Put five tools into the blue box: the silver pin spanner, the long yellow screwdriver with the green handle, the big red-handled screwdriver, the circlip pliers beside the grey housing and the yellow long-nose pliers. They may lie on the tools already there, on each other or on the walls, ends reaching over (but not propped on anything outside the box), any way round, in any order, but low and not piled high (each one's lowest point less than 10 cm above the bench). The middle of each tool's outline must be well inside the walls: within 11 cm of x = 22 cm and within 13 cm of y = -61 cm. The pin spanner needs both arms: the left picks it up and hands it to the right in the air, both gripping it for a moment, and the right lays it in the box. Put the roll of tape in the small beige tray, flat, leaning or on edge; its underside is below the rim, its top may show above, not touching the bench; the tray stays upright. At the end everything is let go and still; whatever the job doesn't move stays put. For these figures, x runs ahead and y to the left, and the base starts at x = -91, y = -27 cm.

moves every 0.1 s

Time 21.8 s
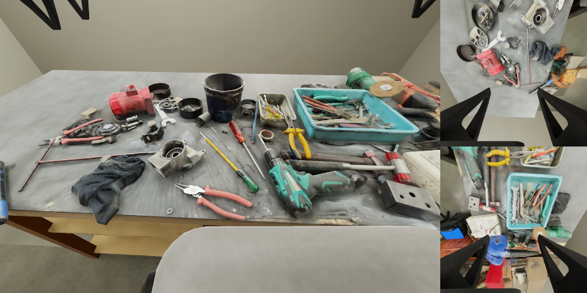C546 R604520348500600500500500600090e577485263 L431522349500600502496502400085e457485263

L511526512499512501500
L511527512499512502494
L513527514500514503494e491504507
L512524512500512502500e489504505
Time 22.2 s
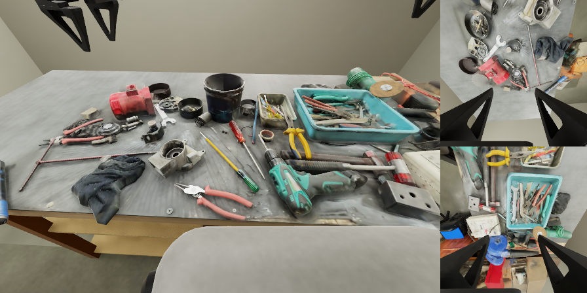C546 R604520348500600500500500600090e577485263 L437532354497600501477500403077e455487266

L509527511500511500494
L503530511500511502494
L508524511501511501500
L513525511500512502494e493507510
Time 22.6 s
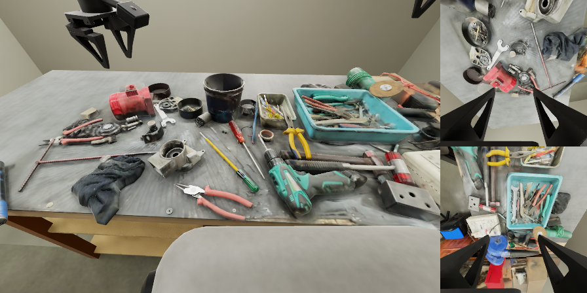C546 R604520348500600500500500600090e577485263 L440543358496600502463501407069e454490270

L515528513500514502493e493508512
L511526511500512500500
L505529509500511502494
L511529512501513502494
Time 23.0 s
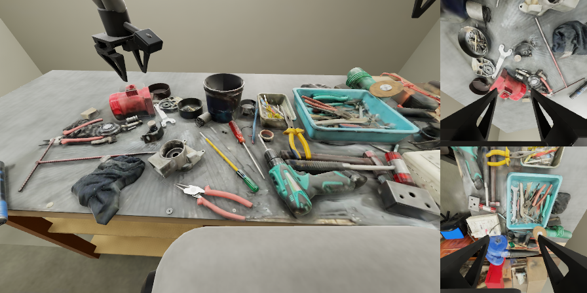C546 R604520348500600500500500600090e577485263 L445554363495600504447501415059e452493275

L512524511500512501500
L509527510500512501494
L508529511502514502494
L509525508501512501500e499510512
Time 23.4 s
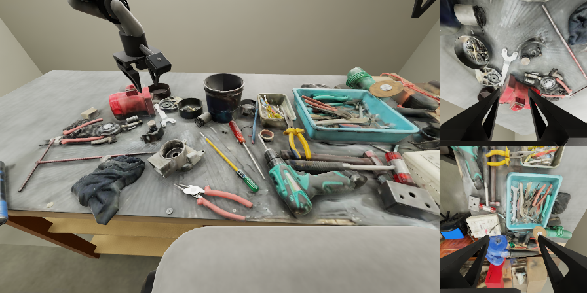C546 R604520348500600500500500600090e577485263 L448565367493600506434500425051e454497280

L509526507500512501493e498511513
L507527507501512500493
L505528505500511501500
L506517503500507500500
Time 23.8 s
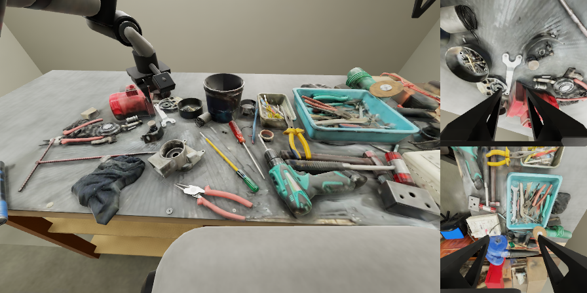C546 R604520348500600500500500600090e577485263 L451575369494599508424500436044e454502285

L504511503500506500494
L502512503500506501494
L503512503501506501500
L504513501500506500500
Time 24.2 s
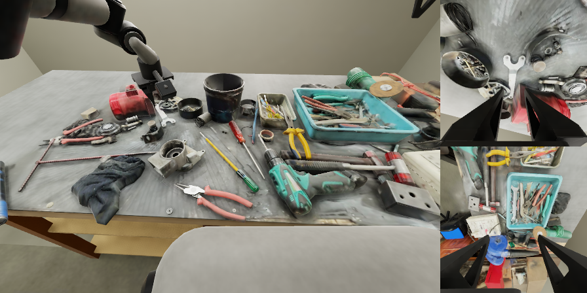C546 R604520348500600500500500600090e577485263 L452579371493599510419501441038e454504287

L502509500500505500500
L502509500499504500500
L501507501500503500500
L501507501500504500500
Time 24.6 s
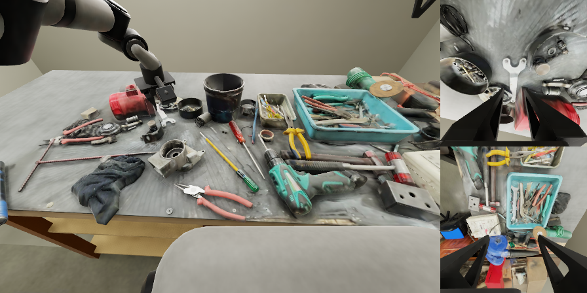C546 R604520348500600500500500600090e577485263 L452582371494599510417501445038e455505288

L502507501500504501500
L502505501
L501502501
L499500500
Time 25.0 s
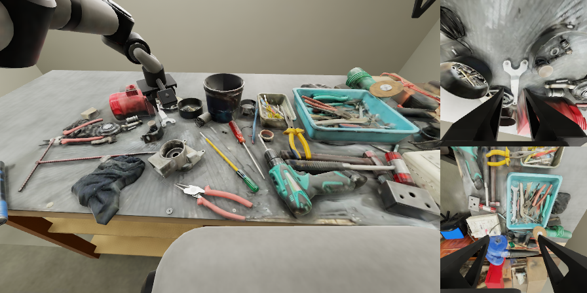C546 R604520348500600500500500600090e577485263 L453584371494599510415500447038e455506289

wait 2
L499502500
L498505500
L499507500
L499509500
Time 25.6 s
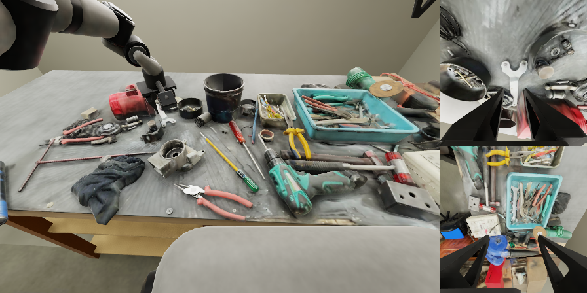C546 R604520348500600500500500600090e577485263 L453586371494599510415500447038e455506289

L499508501
L499508501
L499507502
L499507502
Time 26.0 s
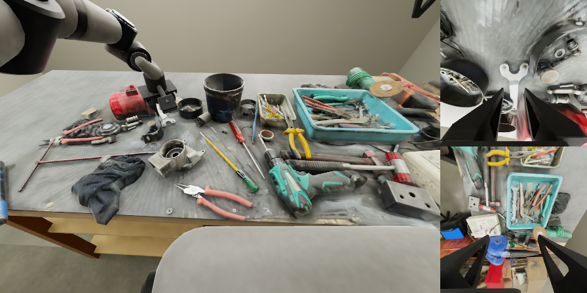C546 R604520348500600500500500600090e577485263 L452589371494599510415500448038e455508290

L499507502
L499507501
L498507501
L499508501
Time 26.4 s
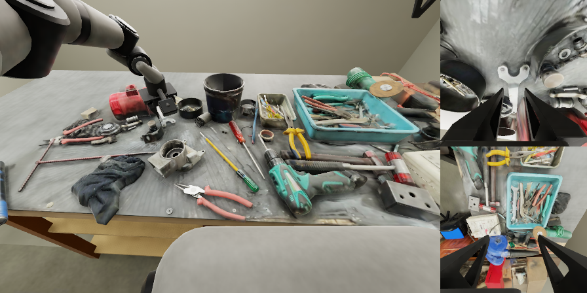C546 R604520348500600500500500600090e577485263 L452592372494599510415500447038e455509291

L500508501
L500506501
L499505501
L499504501
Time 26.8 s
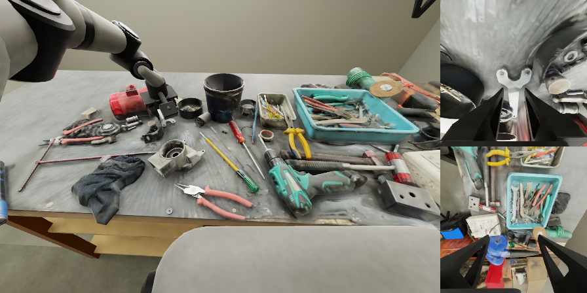C546 R604520348500600500500500600090e577485263 L452594372494599510415500447038e455510292

L499505501
L500505501
L500500500
hold
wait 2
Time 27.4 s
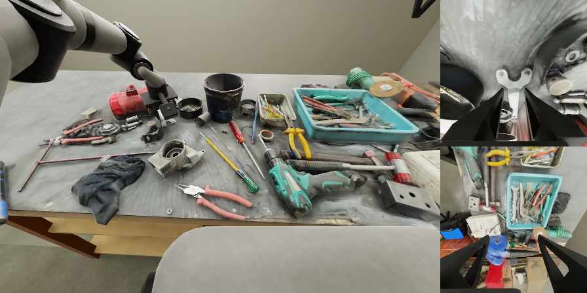C546 R604520348500600500500500600090e577485263 L452595372494599510415500447038e455510292

L499500501500500500462
L499500501500500500462
L500500500500500500478
L500500499500500500481
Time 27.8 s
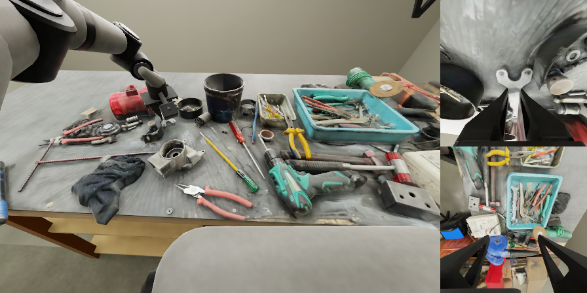C546 R604520348500600500500500600090e577485263 L452595372494599511415500447020e455510292

L500500499500500500481
L499500500500500500481
L500491499
L500482498
L503463496
L503446495
L500457500
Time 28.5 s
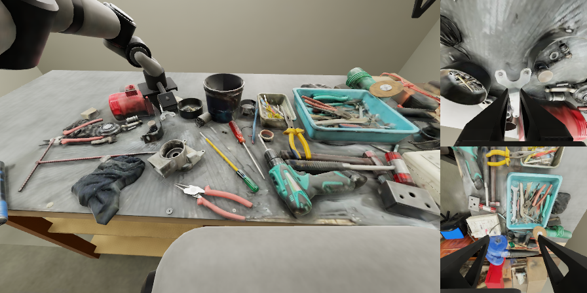C546 R604520348500600500500500600090e577485263 L453584370494599510415500448020e455506289

L498479502
L500495499
L501498498
L501497499
L501497499
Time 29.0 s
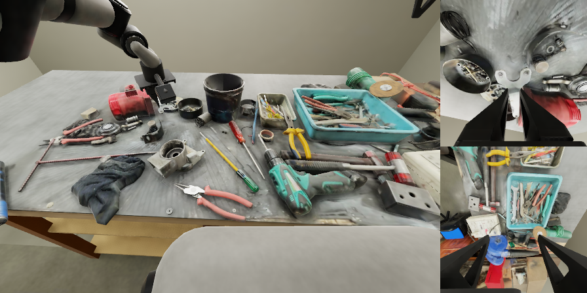C546 R604520348500600500500500600090e577485263 L453580371493599511415500448020e455504288

L500498498
L500498499
L499498500
L500498500
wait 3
R493502500500500504500 L502484499499499499490
R487505499500500508500 L504469498498498499490
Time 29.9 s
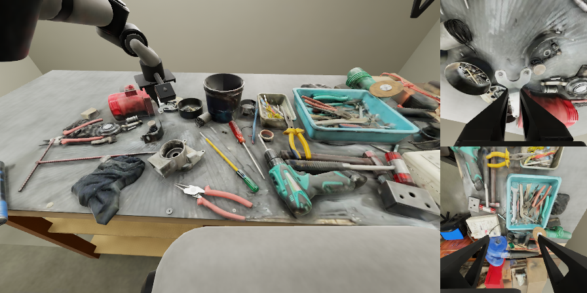C546 R603520348497600500500500600090e577485262 L454578369495600507415499447020e455504288

R484508498500500510500 L505461500498498498490
R490504499500500507500 L504471503
R488504499500501508494e514501493 L512478499497496496490
R482506499501501512494e518501490 L522476493491493494490
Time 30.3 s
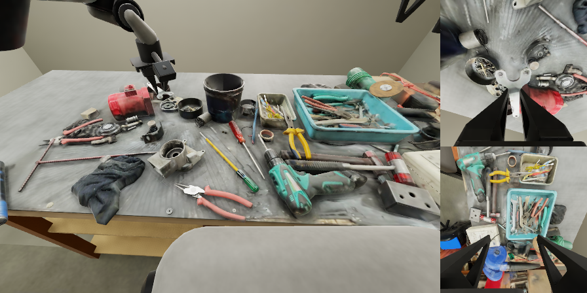C546 R595522348484599501499499600085e580485261 L457567368498600502418500443020e456502287

R490509496499501510500 L520479496493494494490
R491511497499502512500 L520485495492493493490
R480509498500501514500 L527487492489491491490
R474510499501500516494 L532488491489490489490
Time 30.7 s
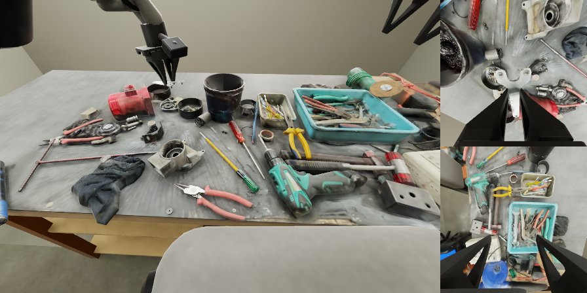C546 R589526346467595500500500600082e585486258 L467559365511599489425501434020e456502287

R476510499501500516494e520506491 L530492490488490489490
R478510498500501516493e521507491 L530492490488490489490
R482513496500502515500 L531491490489489488490
R481513497500502516495 L531492489490490488490
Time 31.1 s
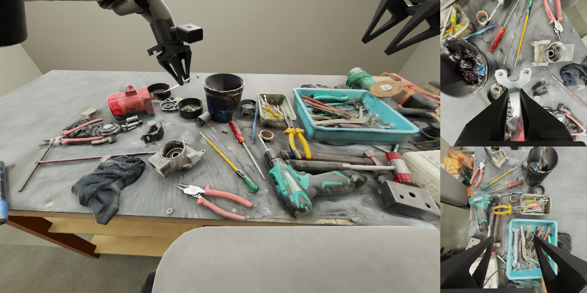C546 R580530346447585501501499600072e591489255 L479557361529592475436500424020e455502287

R478510498500501516500 L531491490490490488490
R478511498500501516495 L531489491491490487490
R477510498500501516500 L532487490492490486490
R477509498501500516495 L531487491492490486490
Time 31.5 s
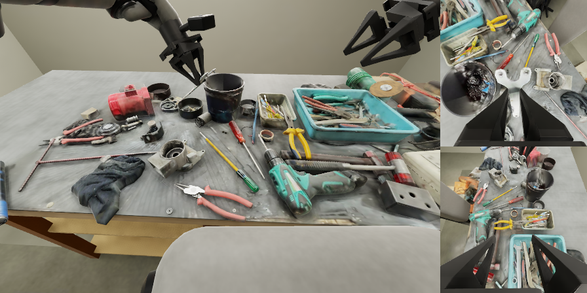C546 R571535345430571501502500600066e596492254 L491553356550581468446499416020e452501284

R476509498501500516500 L530488492492489486490
R477509498501501516495 L530489492493489486490e486498491
R477509498501501516500 L530489492494489486490e485499491
R477509498501501516495 L530488493494489485490
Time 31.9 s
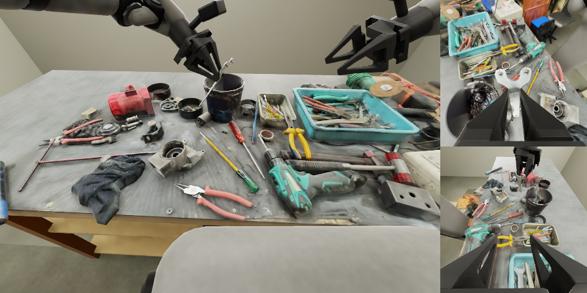C546 R561539344416553503503499600059e600495254 L503548352570565469459501409020e447500281

R477510498500501516500e514512502 L529491492494489485490
R478509498500501516495e514513503 L529491491494489485490
R480510497500501515500 L528493491494489486490
R479511498500501516495 L528491492495489485490
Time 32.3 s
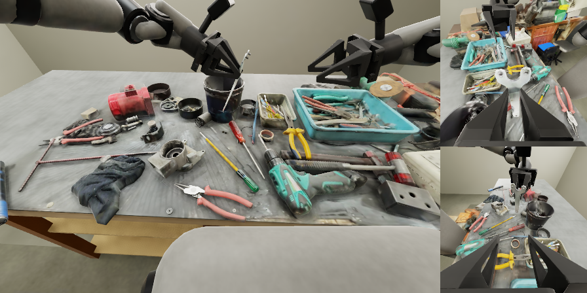C546 R552543344406533504503498600052e604500255 L515544348586545476472501404020e443500277

R477510498500501516500 L528491492496489485490
R479510497500501514495 L526492493497490486490
R483508498500501512500 L522494494498492488490e489506497
R487506499500501510500 L518494495498493490490e490506498
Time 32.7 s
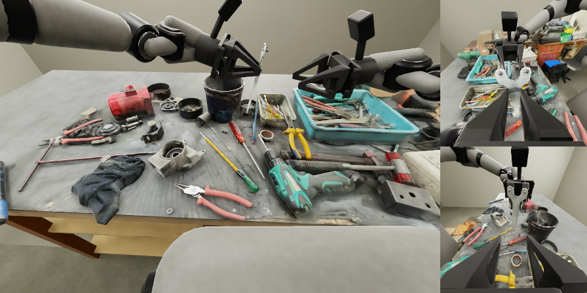C546 R544546343401515504504498600046e606504259 L525541345595527485484501401020e439501275

R492504499499500506500 L509498498498495495490
R493502499500500505500 L508497499499496496490
R492501499500500505500 L509496500500496495490
R490502498500500505500 L511496497500497494490
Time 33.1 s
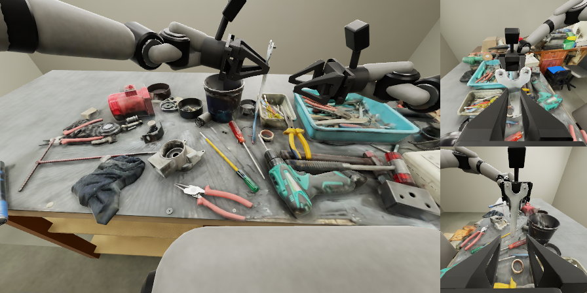C546 R542548342400509505505499600046e606506261 L529539344597520489489501401020e438502274

R491502499500500505500 L509499498499497495490
R492501500500500505500 L507500499499496496490
R492501500500500504500 L508499499499496496490
R491501499500500504500 L508498499499497496490
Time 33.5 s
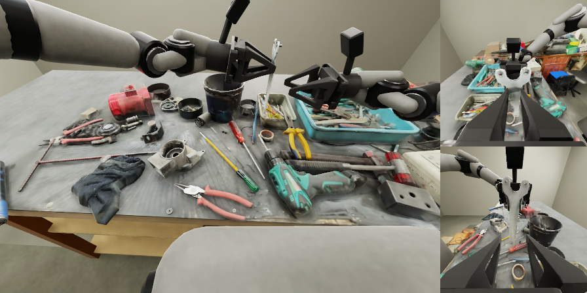C546 R540549342400503505505499600046e607507263 L531538343599514493493501400020e437503274

R493500499500500504500 L506499499499498497490
R495499499 L503501500
R497498500 L502501501
R497497500 L502501501
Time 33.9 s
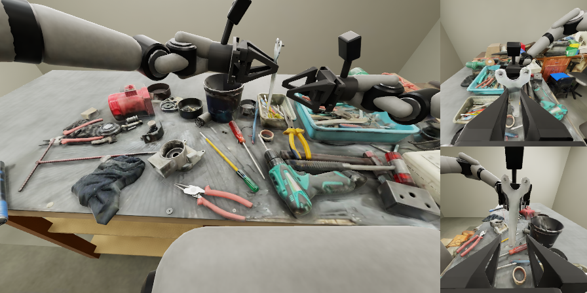C546 R539550342400501505505499600046e607508264 L532538343599513494494501400020e437503274

R498497500 L502501501
R497497500
R498497500
R498498500
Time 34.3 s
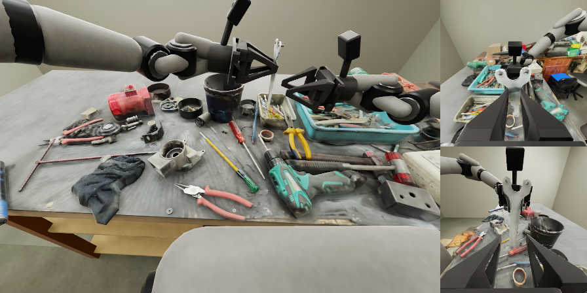C546 R539550342400501505505499600046e607508264 L532539343599512495495501400020e437503274

hold
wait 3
R494498500500500500491
R489497501500500500491
R486497500
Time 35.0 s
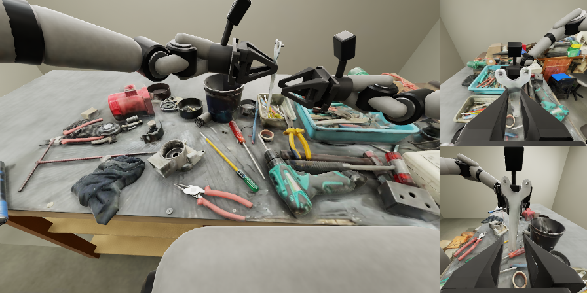C546 R536550342400500505505500600036e606508265 L532539343599512495495501400020e437503275

R489498500
R492497499
R493497500
R492498500
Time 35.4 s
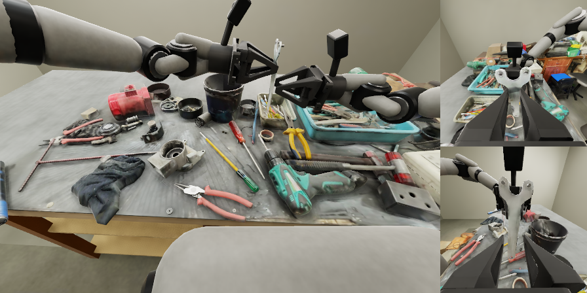C546 R533549343400499506506500600036e606508266 L532539343599512495495501400020e437503275

R492498499
R493498499
R497498499500499499464
R499499499500499499464
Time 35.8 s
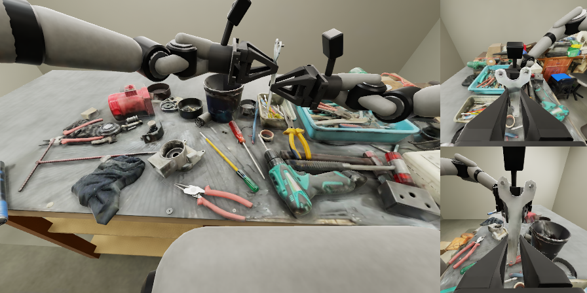C546 R530549343400499505505500600020e605508266 L532539343599512495495501400020e437503275

R500499499500500499480
R500499500500500499483
R500499500500500499483
R500499500500500499483
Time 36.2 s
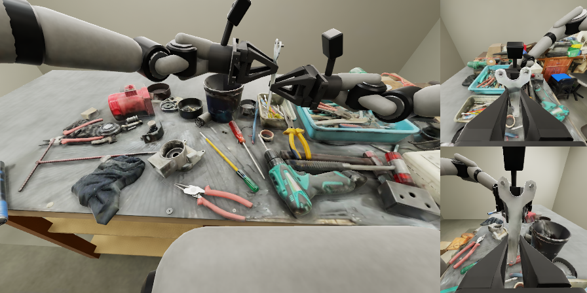C546 R530549343400499505505500600019e605508266 L532539343599512495495501400020e437503275

hold
hold
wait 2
L500499500500500500521
L500499500500500500521
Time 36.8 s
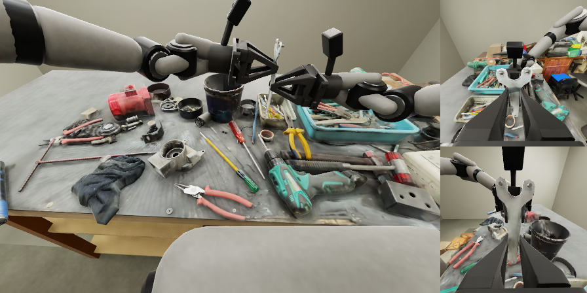C546 R530548343400500506506500600018e605507266 L532539343599512495495501400029e437503275

L500499500500500500518
hold
hold
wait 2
R515500499500500499490 L490499501
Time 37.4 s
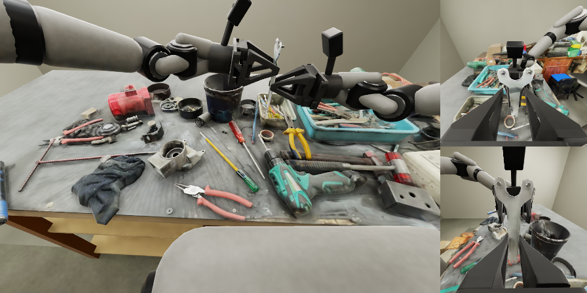C546 R530548342400500504504500600018e605507266 L532539343599512495495501400039e437503274

R530500498 L482499502
R530500502 L483499502
R533502506500503493490 L481500503
R534504505499501488490 L478500502
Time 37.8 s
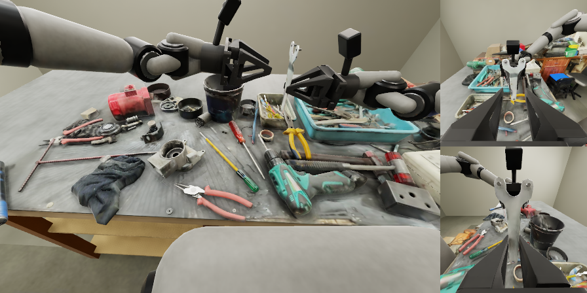C546 R541550342400507503504500600018e607507263 L527538342599512494494500400039e435503272

R530501505500501488490 L478501504
R531501507501502486490 L475500504500497501500
R531506506500500482490 L471499503501497501500
R534506508499501480490e500493493 L464500504501496501500
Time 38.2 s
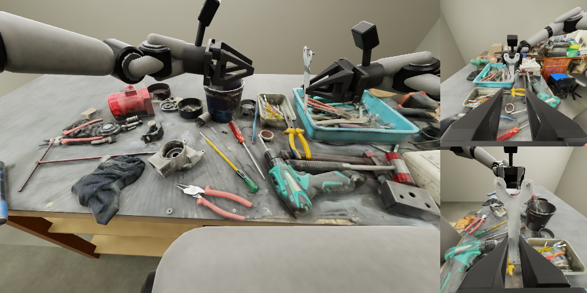C546 R554552344404529504505500600018e606504259 L518539343599512497497499400039e432504268

R532505508499501480490e499494494 L463500505501495501500e486504483
R532504507500501481490 L461499505501494501500e486504481
R535505508500501480490 L460500505500493501500
R533503508500501480490 L461501503499493501500
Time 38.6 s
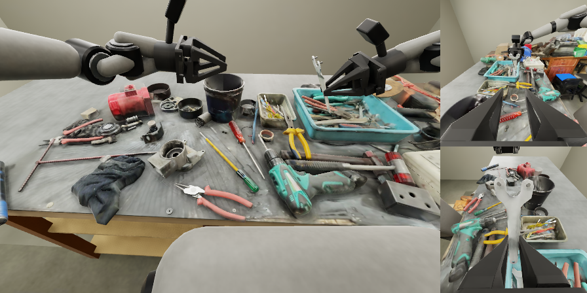C546 R567555347417555505505499600018e604501258 L503538346599512505505501400039e428505261

R530505508499500480490 L460502503499493502500
R532506507499500480490 L459501503500493502500
R533505508499501480490 L459500504500493502500
R532505507499501480490 L459501504500493502500
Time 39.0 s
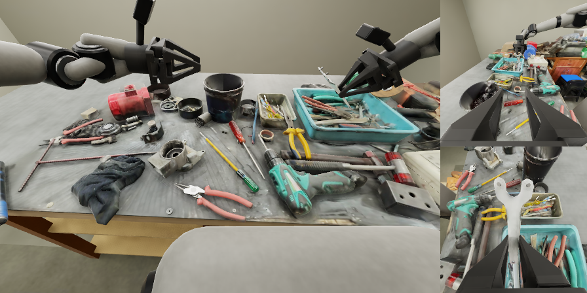C546 R580559350436576504505500600018e601499260 L489538347598513514514501401039e425505255

R532504508500500480490 L459501504500492502500
R532506507499500480490 L459501504499492502500
R532508507499501480490e496498507 L459501503499493502500
R530512506499500480490e497499507 L459501504500493501500e493504488
